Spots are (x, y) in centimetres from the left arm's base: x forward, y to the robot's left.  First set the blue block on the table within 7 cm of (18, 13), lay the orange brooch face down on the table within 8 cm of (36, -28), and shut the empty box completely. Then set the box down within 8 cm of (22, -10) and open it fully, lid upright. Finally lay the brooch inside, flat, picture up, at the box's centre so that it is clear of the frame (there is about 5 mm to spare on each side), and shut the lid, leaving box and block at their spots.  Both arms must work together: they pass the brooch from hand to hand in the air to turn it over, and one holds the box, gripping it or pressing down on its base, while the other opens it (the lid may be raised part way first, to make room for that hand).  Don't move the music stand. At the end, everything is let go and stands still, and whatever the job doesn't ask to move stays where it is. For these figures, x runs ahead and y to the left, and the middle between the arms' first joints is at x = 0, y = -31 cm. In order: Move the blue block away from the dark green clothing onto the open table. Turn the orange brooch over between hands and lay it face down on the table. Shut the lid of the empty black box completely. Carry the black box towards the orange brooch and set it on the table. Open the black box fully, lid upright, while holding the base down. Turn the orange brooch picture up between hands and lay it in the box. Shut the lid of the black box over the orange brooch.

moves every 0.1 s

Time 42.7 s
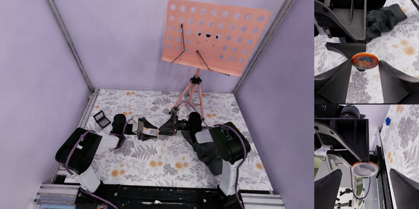C550 R508676353400500509502597523077 L506675347600500495495523403042

R491500501
R493501499500499500500
R494501497500497500500
R495501497
R497501496500497499500
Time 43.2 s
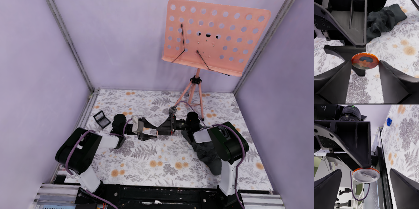C550 R505676352400500508502597524077 L506675347600500495495523403042

R499502495499497499500
R500502495499497499500
R500501496
R500501496
R500501496
R500501496
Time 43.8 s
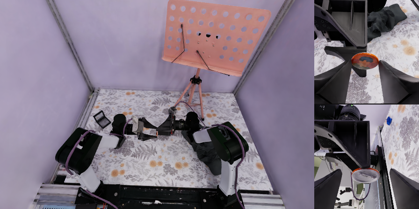C550 R505676352400501507502597522077 L506675347600500495495523403042

R500501497
R500500497501498500460
R500500498501499500460
R500500499501500500460
R500499500500500500460
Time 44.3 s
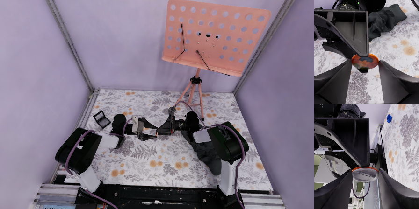C550 R505676352400501505502597523042 L506675347600500494494523403042

R500500500500500500460
R500500500500500500460
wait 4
L500500500500500500517
L500500500500500500517
L500500500500500500516
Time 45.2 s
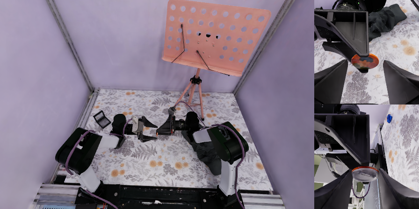C550 R505676351400501505502597523042 L506675347600500494494523403057

hold
hold
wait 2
R503507500500500497490 L492507492496505502500
R505514499500500494490 L485513485491509505500
R508521501499501488490 L472512491492506508500
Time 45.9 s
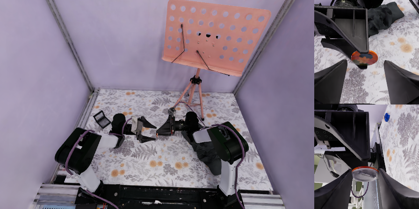C550 R505679351400504505505597522042 L504677347600503493492518402058

R510523503499503483490 L464507498495503510500
R510517504500503483490 L468499503499501508500
R509510504502502482490 L467497508501502512492
R509509503503501480490 L465504506499503516492
R509511501501500480490 L466506503498504517494
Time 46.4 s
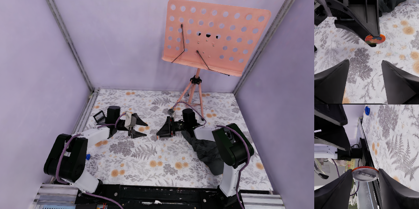C550 R506685352403524504524595521042 L492677353599516496493518402051

R510513498500499478490 L458508503497504520495
R511514497500499477490 L452512504496504523495
R510513496500499479490 L454515501495504522500
R509512494500499478490 L451515500494505524494
R509512494500498477490 L451513499494506524495
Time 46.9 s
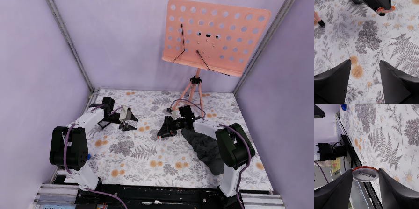C550 R508690352411546502545587521042 L477678362593538499490520402043

R508510496500499479490 L461512495494506520500
R509512498500499478490 L463512496494506520495
R511518497498499476490 L462512499495505520495
R512520496497499477490 L465509504496504518500
R512523497497499476490 L462509507496504519494
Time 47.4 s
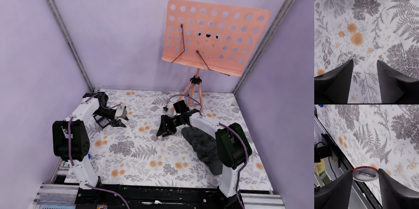C550 R509691353424565501563574525042 L462681366580560496483516403036

R513525496496499475490 L461510508496504519494
R513523496496500476490 L465510508496503518500
R512522497497500476490 L462511509496503518495
R514522497497500475490 L460511508495503519495
R514520498497500476490 L463509509496503518500
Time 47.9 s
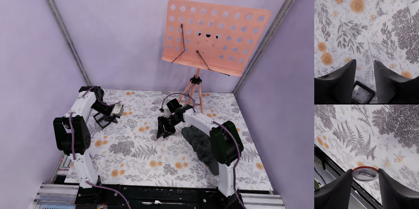C550 R510696353442581498578557525042 L448683373564577496478513403027

R514520499497500475490 L461511510496502519494
R515520498497500474490 L460511509495502520495
R515518498497500476490 L463510509495502518500
R516518498498500475490 L460511511496503519494
R517518497497500474490 L458512510495503520495
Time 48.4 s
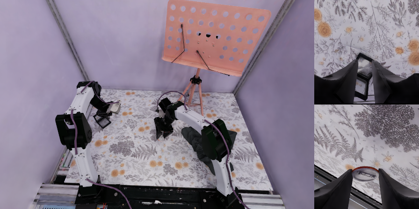C550 R510701354463593497589537527042 L434686380544590497475509403019

R517516498498501475490 L461510509496503518500
R516516498498501475490 L459510511496502519495
R518516497497501473490 L458511511496502520495
R518514498497501475490 L460510511496502519500
R514517504500506475490 L459511512496503520500
